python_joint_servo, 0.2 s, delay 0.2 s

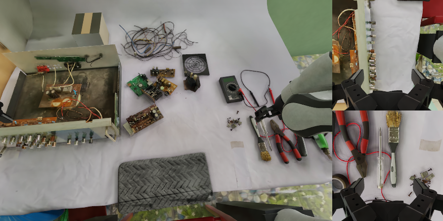R joints 22 -5 -23 -159 -5 154 138, 382 -406 100, -1 0 -100, -2 100 0, 85. L joints 1 -40 0 -154 1 112 44, 321 410 299, -4 2 -100, -100 -2 4, 85. Camera 155 14 723, 43 -4 -90, -9 -100 0
right.servo_j([0.385, -0.089, -0.409, -2.779, -0.088, 2.691, 2.400])
right.gripper.move(0.085)
left.servo_j([0.020, -0.694, -0.007, -2.693, 0.013, 1.957, 0.769])
left.gripper.move(0.085)

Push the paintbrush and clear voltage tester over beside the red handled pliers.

finish()
